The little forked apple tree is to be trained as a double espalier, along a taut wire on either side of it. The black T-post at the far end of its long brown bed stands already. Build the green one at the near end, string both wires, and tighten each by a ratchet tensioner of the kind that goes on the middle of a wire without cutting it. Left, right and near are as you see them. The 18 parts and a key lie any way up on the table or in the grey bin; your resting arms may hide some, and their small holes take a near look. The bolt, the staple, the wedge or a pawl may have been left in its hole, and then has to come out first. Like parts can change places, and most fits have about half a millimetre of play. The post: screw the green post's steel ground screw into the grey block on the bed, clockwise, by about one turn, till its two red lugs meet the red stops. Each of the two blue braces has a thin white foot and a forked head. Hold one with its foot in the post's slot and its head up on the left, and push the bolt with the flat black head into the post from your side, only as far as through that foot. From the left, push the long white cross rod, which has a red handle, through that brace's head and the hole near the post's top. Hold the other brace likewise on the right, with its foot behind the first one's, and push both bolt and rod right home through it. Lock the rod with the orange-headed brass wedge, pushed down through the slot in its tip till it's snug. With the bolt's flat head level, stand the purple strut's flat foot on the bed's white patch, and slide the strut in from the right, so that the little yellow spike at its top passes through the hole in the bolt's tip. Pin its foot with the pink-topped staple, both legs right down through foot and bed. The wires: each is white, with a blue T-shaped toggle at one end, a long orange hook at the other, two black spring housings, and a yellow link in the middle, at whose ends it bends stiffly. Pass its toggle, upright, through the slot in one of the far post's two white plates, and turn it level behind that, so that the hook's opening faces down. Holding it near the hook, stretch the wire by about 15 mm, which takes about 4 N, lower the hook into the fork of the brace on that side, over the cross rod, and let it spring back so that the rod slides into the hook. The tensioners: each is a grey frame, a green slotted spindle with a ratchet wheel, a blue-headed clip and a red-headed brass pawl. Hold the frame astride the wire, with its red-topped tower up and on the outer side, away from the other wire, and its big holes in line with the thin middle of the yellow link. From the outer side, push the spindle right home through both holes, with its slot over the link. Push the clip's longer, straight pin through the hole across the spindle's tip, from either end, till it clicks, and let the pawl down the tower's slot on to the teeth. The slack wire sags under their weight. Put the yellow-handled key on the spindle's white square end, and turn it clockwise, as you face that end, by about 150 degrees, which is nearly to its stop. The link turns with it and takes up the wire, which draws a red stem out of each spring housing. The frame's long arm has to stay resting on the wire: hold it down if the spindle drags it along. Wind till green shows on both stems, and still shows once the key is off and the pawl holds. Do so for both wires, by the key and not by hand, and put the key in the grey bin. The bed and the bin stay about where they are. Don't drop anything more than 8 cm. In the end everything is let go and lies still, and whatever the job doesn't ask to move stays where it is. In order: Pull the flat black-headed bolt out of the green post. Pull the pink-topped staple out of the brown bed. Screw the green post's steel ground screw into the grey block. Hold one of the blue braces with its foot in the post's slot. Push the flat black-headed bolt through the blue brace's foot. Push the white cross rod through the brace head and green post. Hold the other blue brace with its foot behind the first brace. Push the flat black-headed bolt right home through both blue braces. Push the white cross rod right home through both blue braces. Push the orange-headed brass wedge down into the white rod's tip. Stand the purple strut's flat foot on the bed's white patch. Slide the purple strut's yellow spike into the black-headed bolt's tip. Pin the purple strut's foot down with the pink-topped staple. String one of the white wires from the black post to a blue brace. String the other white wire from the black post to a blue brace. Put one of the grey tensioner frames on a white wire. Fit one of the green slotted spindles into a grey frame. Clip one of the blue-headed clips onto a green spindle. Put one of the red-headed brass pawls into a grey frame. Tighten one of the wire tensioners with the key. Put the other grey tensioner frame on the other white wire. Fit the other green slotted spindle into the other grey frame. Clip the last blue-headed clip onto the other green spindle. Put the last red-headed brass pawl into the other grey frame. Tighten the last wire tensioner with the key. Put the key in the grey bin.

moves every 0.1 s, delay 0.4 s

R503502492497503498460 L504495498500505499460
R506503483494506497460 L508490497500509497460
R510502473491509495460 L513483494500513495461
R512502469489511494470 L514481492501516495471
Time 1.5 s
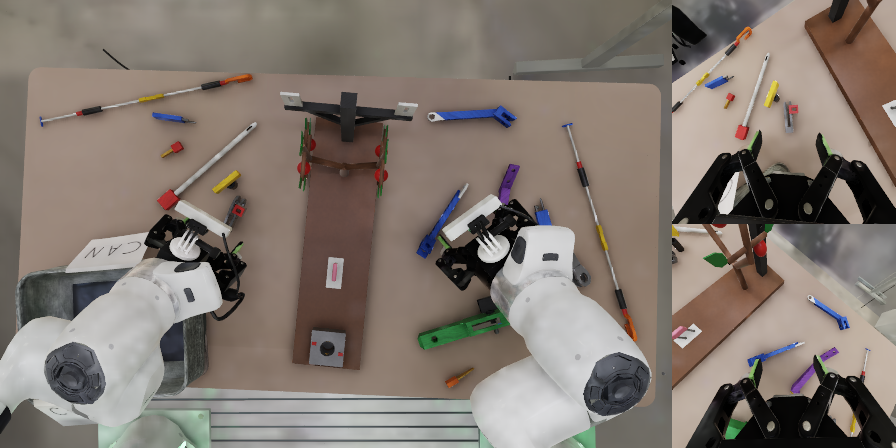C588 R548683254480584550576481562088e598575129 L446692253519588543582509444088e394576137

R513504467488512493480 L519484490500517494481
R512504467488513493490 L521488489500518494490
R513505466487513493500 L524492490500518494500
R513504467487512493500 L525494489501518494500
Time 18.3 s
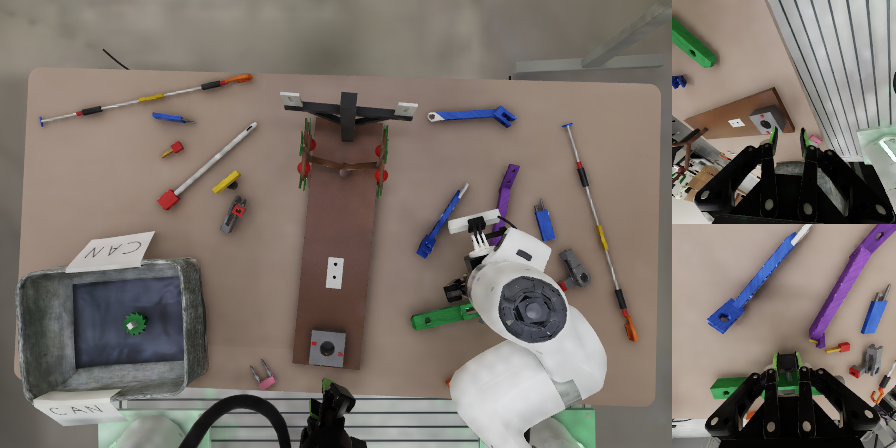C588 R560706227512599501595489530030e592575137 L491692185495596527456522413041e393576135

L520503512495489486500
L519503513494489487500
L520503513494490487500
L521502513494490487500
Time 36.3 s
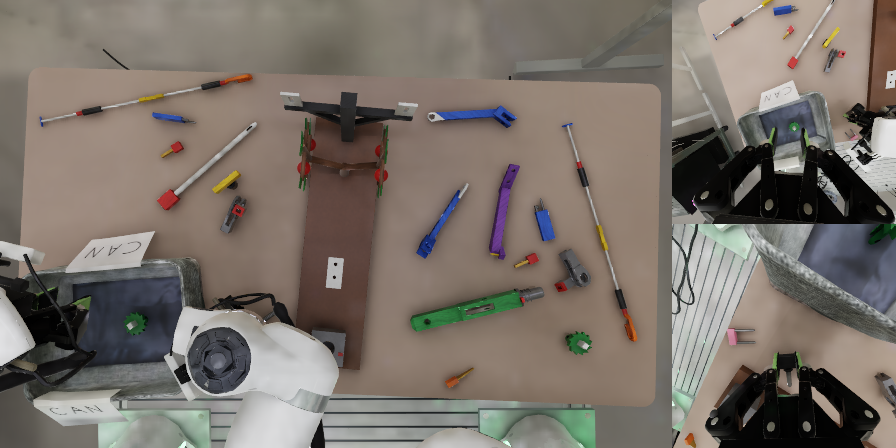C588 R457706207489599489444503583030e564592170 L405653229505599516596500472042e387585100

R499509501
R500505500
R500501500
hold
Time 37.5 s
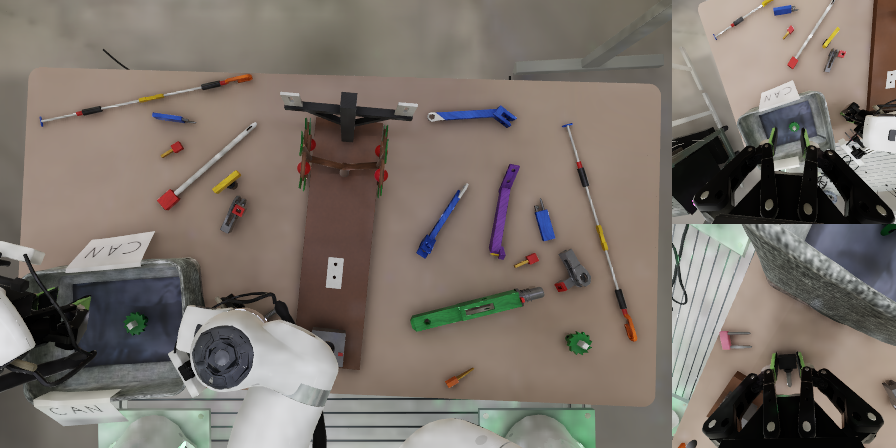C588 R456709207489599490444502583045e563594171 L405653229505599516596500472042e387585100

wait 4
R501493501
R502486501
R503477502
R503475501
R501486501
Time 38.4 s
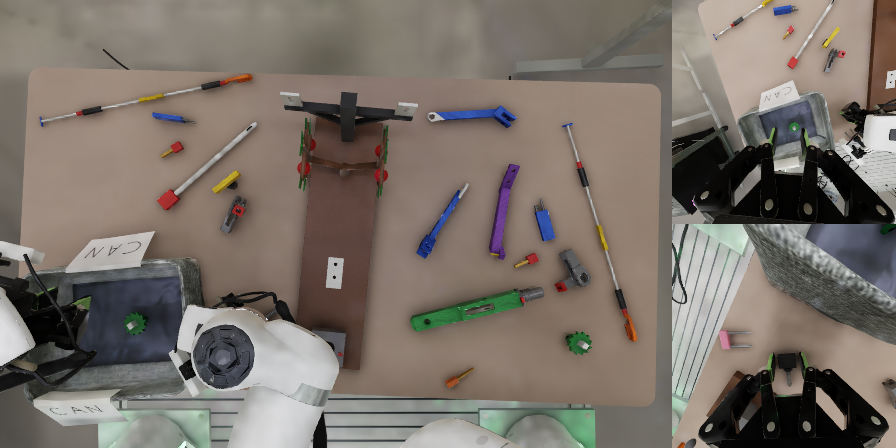C588 R457708207489599490444502583045e564593171 L405653229505599516596500472042e387585100

R500497500
R499503499
hold
hold
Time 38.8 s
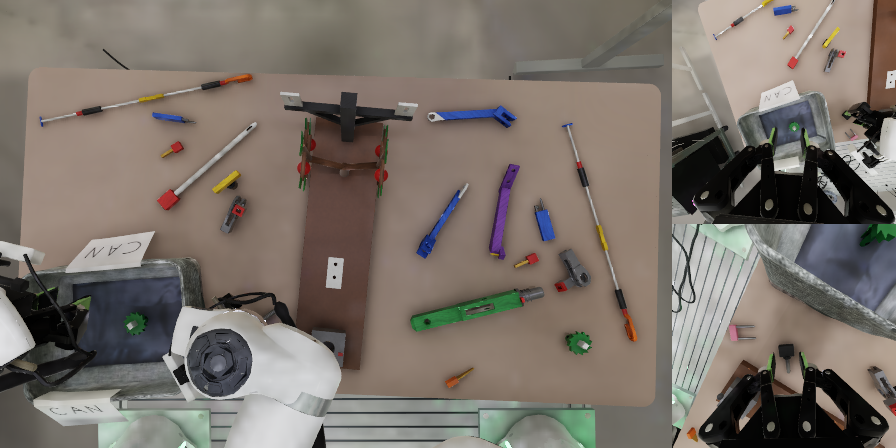C588 R458699208489599490444502583045e566591169 L405653229505599516596500472042e387585100

hold
hold
hold
hold
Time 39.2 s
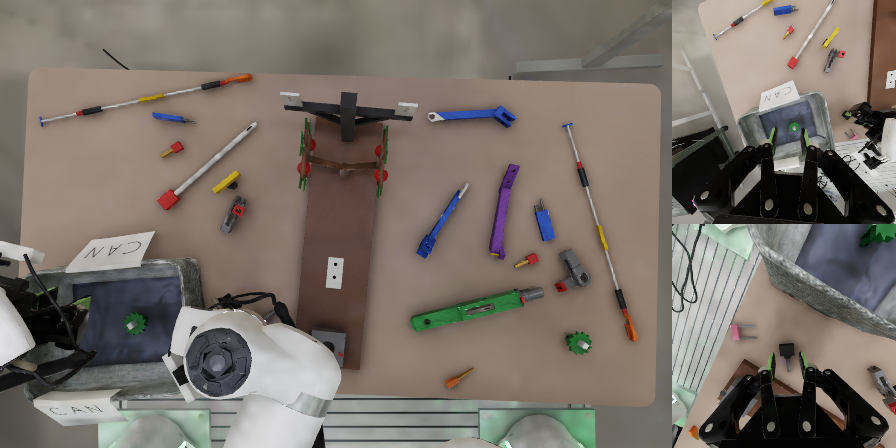C588 R457700208489599490444502583045e566591168 L405653229505599516596500472042e387585100

R502496501499501500495
R504491501499502499495
R511489501500508497500
R517489500501515495500
R522493501502518494500
R522495502502518494500
R521496502502518495500
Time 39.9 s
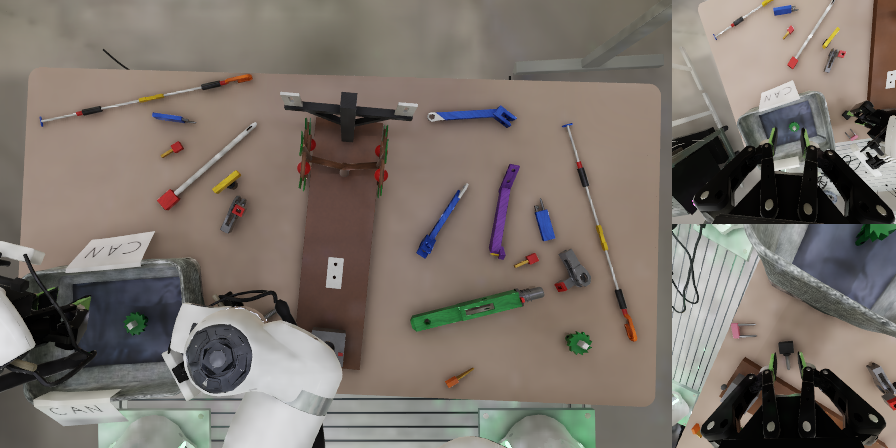C588 R459697209490599490449504586040e567590167 L405653229505599516596500472042e387585100

R521496501502518495500
R523496501503518495500
R522496501503518495500
R522496501503518495500
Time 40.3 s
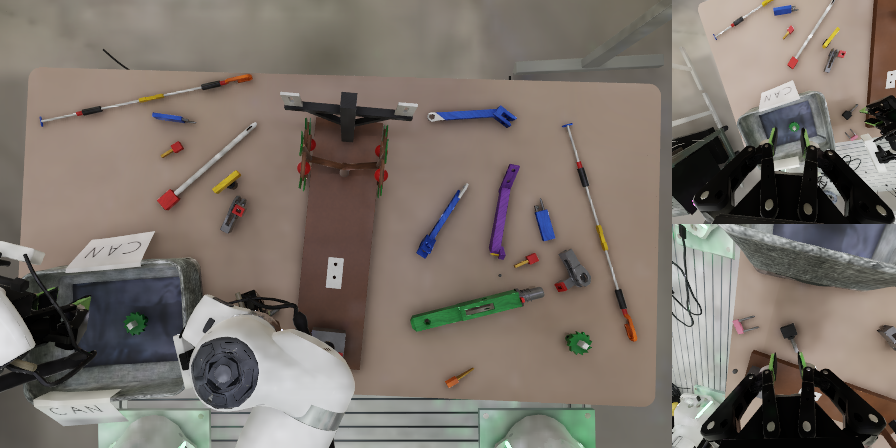C588 R468695209496600494478505597040e570586162 L405653229505599516596500472042e387585100

R522496501503518495500
R521495502503518496500
R521496501503518496500
R522496501504518496500
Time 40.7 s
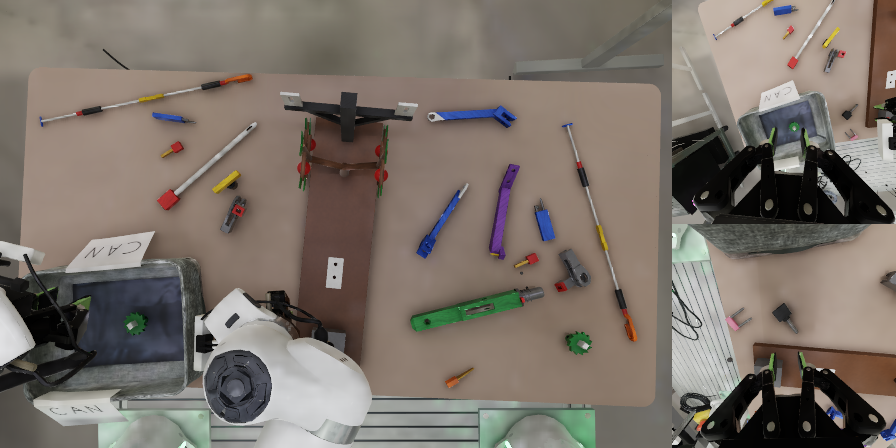C588 R476694210502600497502503600040e573583158 L405653229505599516596500472042e387585100

R522496501504518496500
R521496500504518496500
R522496501504518496500
R521497502505518497500
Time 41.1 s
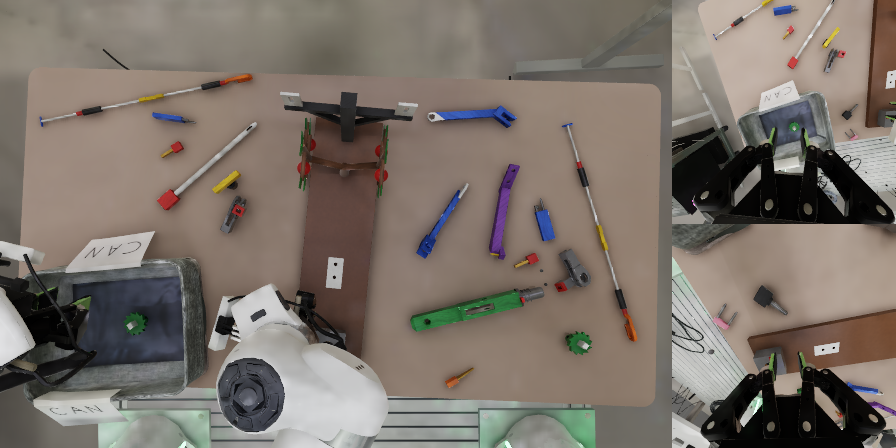C588 R485692210508600500529498596040e575581154 L405653229505599516596500472042e387585100

R521496501505518497500
R522496501505518497500
R521497501505518497500
R521498501505518497500
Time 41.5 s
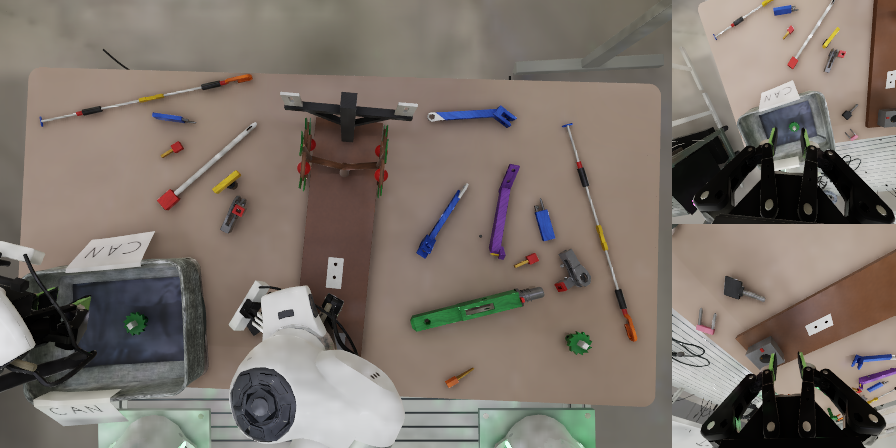C588 R493691211514599503554490584040e578580150 L405653229505599516596500472042e387585100

R522498501505518497500
R521497501506518498500
R522497501506518498500
R522498500506517498500
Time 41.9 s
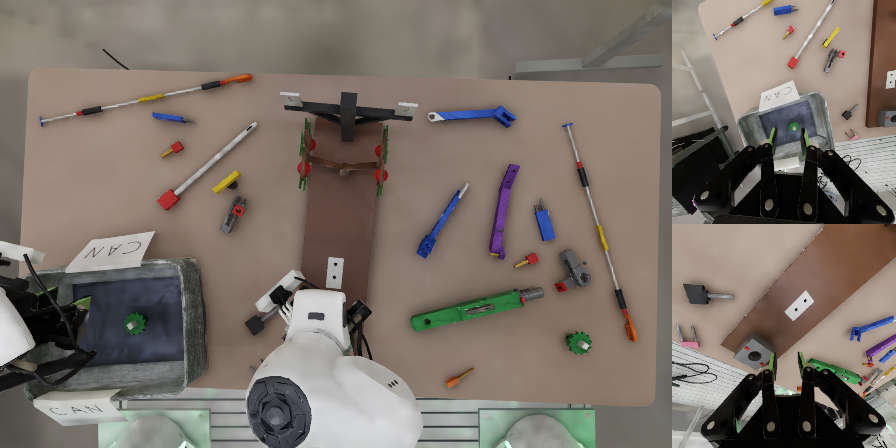C588 R502690211520598505574482565040e581578147 L405653229505599516596500472042e387585100

R521499501506517498500
R521499502507518498500
R522499501507518498500
R521499501507517498500
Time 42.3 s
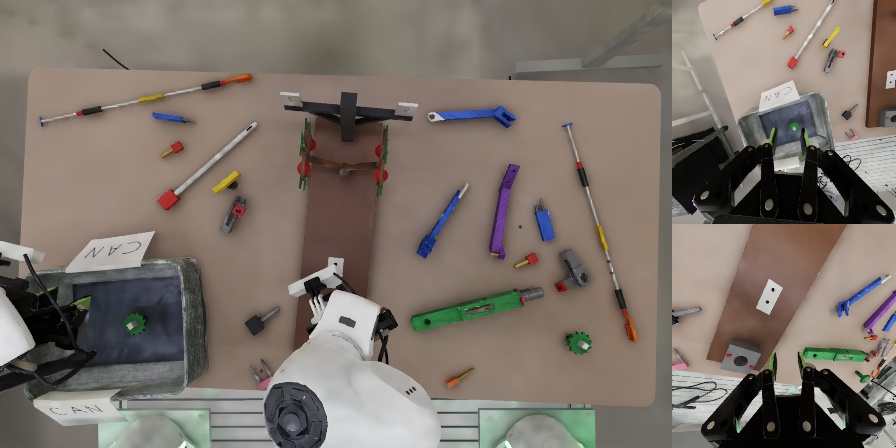C588 R511689212526596508589473538040e584577143 L405653229505599516596500472042e387585100

R521499501507517499500
R521500501507517499500
R522500501507517499500
R522500501508518498500
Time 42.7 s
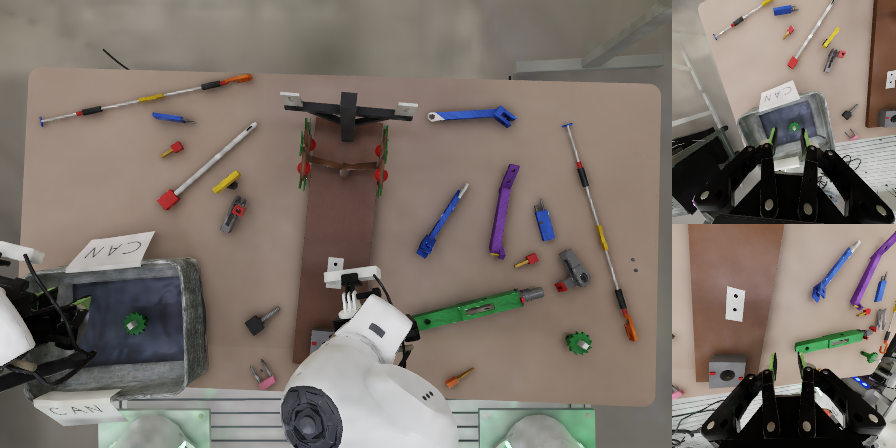C588 R520689212531594510594468510040e587576140 L405653229505599516596500472042e387585100

R521500501508517498500
R520500500508517499500
R521500500508517499500
R522501501508517499500
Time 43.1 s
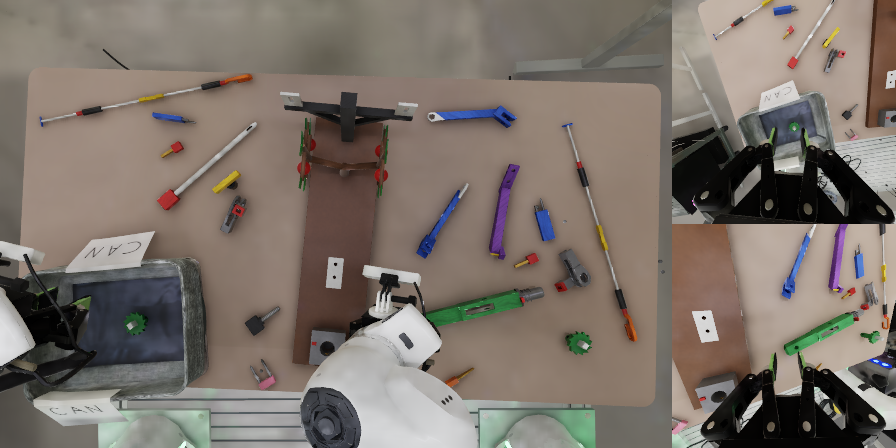C588 R529689213537592511592466482040e589576136 L405653229505599516596500472042e387585100

R520501501509517499500
R520501500509516499500
R521501500509516499500
R521501500509517500500
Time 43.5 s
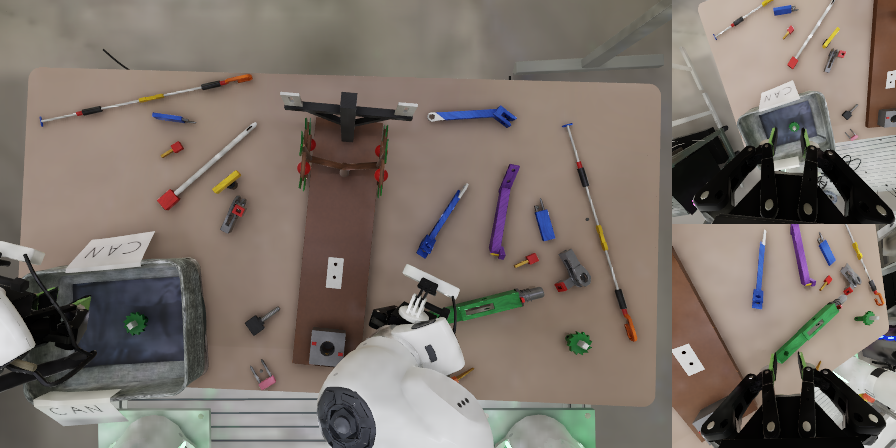C588 R537689213541590512583468454040e590576134 L405653229505599516596500472042e387585100

R521501501509517500500
R520501501509516499500
R520502501510516499500
R520502501510516499500
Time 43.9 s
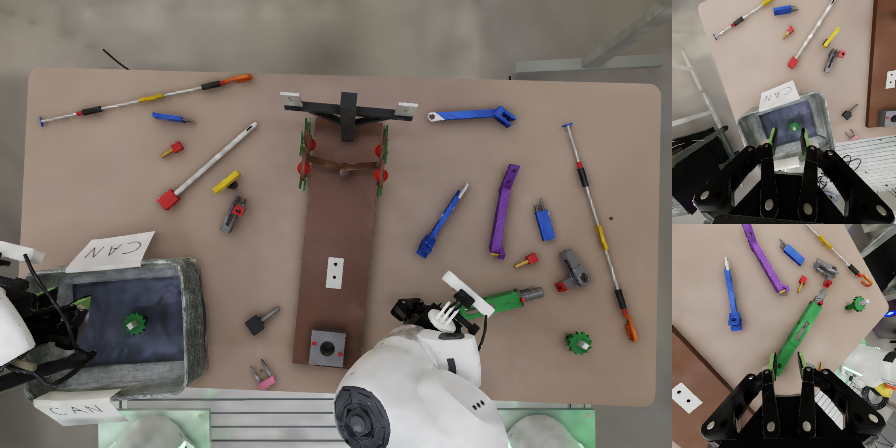C588 R544690213546588513570473434040e591576131 L405653229505599516596500472042e387585100

R521502501510516500500
R520503501510516500500
R519504501510515500500
R511503500506508500500
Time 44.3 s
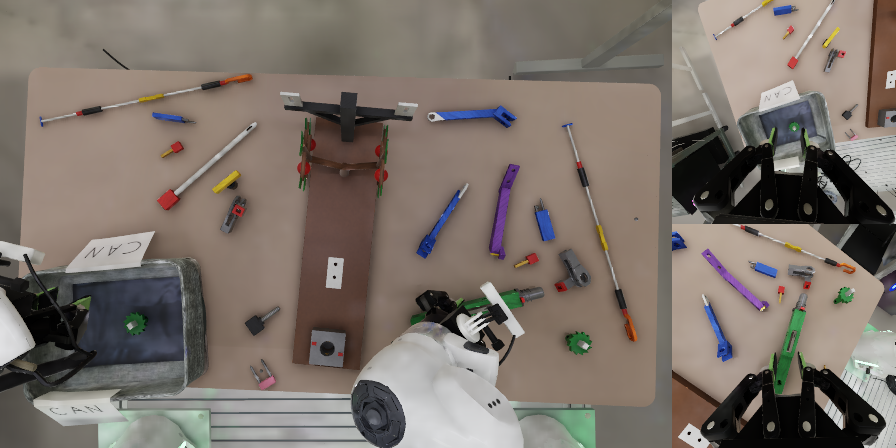C588 R553691214551585513551483416040e592576129 L405653229505599516596500472042e387585100

R509503500504505500500
R510503501504506500500
R512505501504506500500
R508505501504505500500
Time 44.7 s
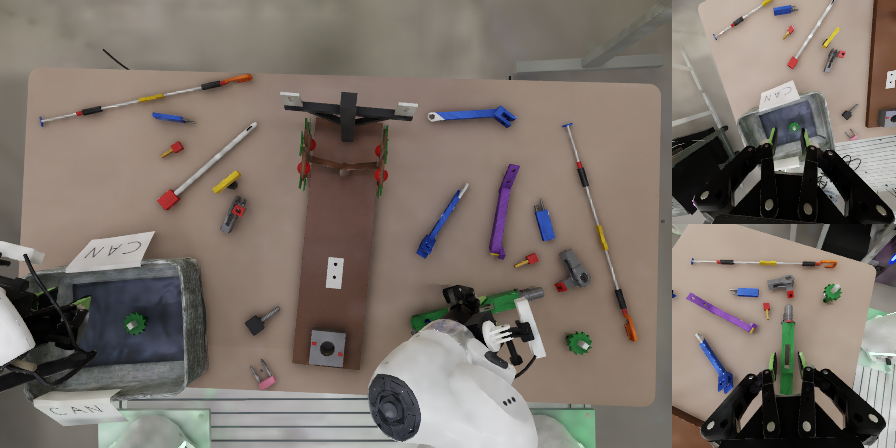C588 R560692214554583514533494406040e592576127 L405653229505599516596500472042e387585100

R505502500503503500500
R504503500
R504505500
R505507500
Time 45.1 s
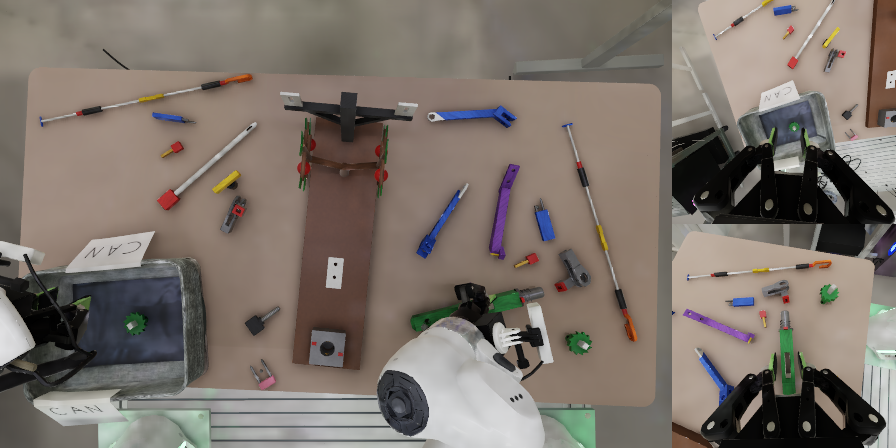C588 R564694215556582514525499403040e592576127 L405653229505599516596500472042e387585100

R504506501
R502503501
hold
hold
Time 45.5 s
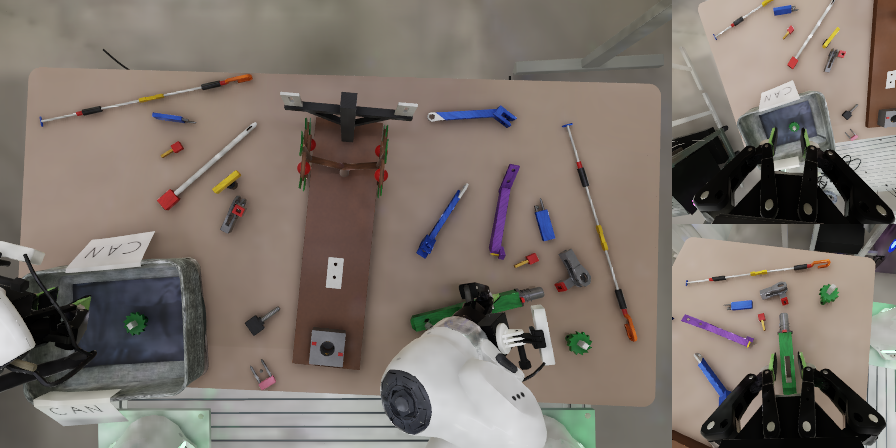C588 R565696215556582514524500403040e592576127 L405653229505599516596500472042e387585100

hold
R505507501
R509514502500500501500
R513520504
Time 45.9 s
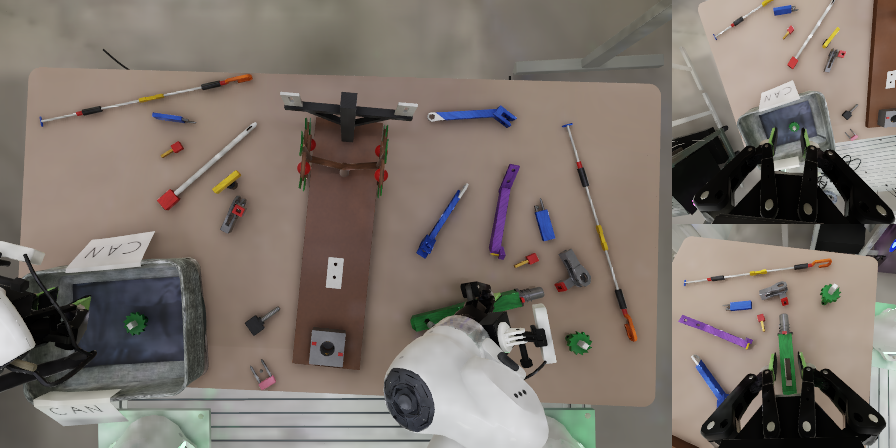C588 R566696215556582514524501403040e592576128 L405653229505599516596500472042e387585100

R513521505501500501500
R509514504
R506509502
R503502501500500500460
R501501501500500500460
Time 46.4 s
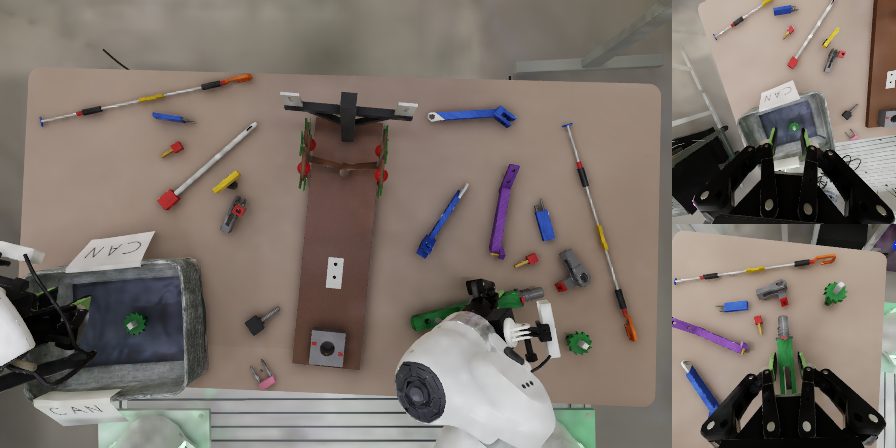C588 R570703216555582514524501403040e592576129 L405653229505599516596500472042e387585100

R500501501500500500462
R500501500500500500472
R500501500500500500473
R500501500500500500473
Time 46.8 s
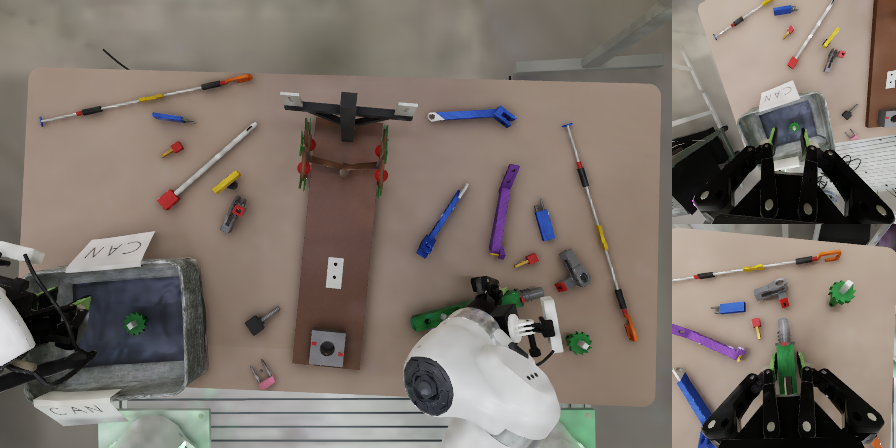C588 R572705216555582515524501403028e591576131 L405653229505599516596500472042e387585100

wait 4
R500496500
R500491500
R500484500
R501477499
R501476499
R500478498
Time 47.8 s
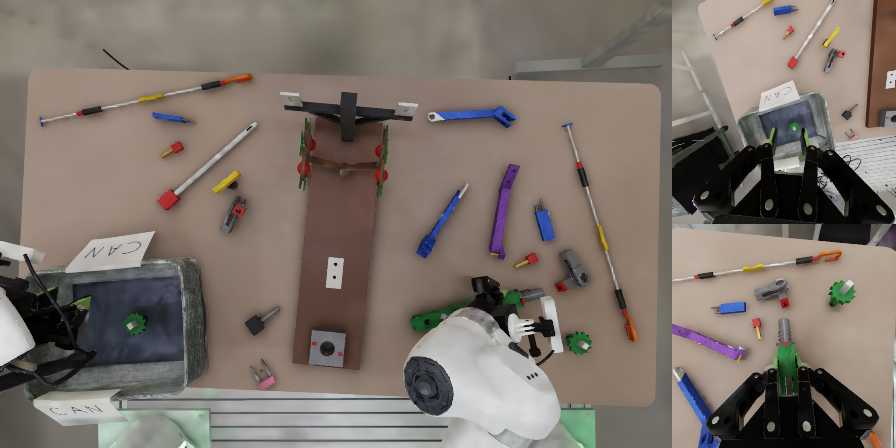C588 R571703217555582515524502403028e592576129 L405653229505599516596500472042e387585100

R500487499
R500494498
R501498498
R500498499
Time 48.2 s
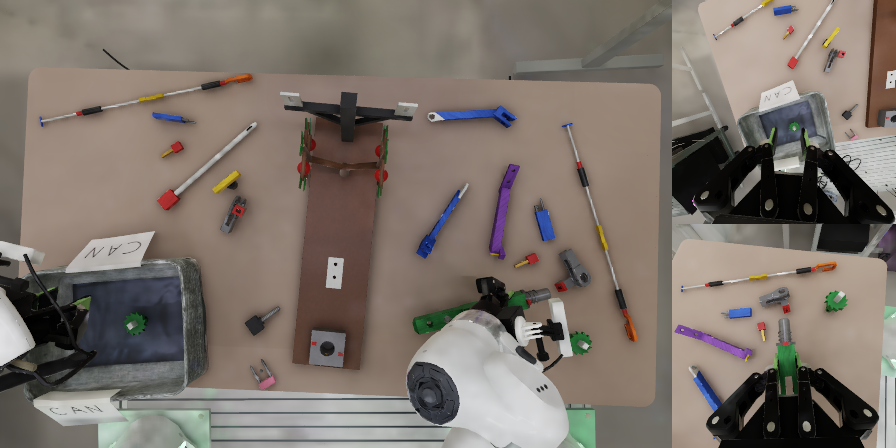C588 R572696217555582515524502403028e593576125 L405653229505599516596500472042e387585100

R500497499
R500497499
R500498499
R500498499
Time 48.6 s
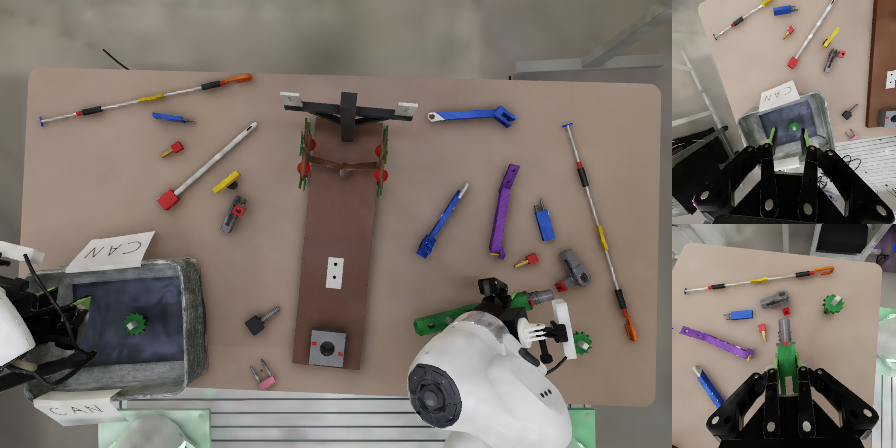C588 R572695217555582515524502403028e594576124 L405653229505599516596500472042e387585100

hold
hold
hold
hold
hold
